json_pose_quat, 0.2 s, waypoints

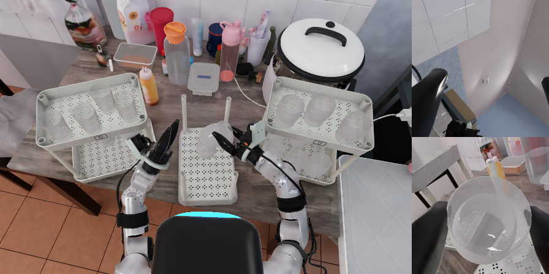R 402 -57 253, 70 71 -6, 62 -65 -43, 59. L 354 81 346, 60 -46 65, -69 11 72, 77. Camera -4 6 907, 51 -1 -86, 1 -100 2
{"right": {"position": [0.402, -0.057, 0.253], "rotation": [0.398, -0.719, -0.124, -0.556], "gripper": 0.059}, "left": {"position": [0.354, 0.081, 0.346], "rotation": [0.734, 0.400, 0.119, 0.535], "gripper": 0.077}}

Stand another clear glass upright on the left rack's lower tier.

{"right": {"position": [0.402, -0.037, 0.304], "rotation": [0.493, -0.645, -0.046, -0.583], "gripper": 0.044}, "left": {"position": [0.352, 0.095, 0.349], "rotation": [0.725, 0.397, 0.126, 0.548], "gripper": 0.078}}
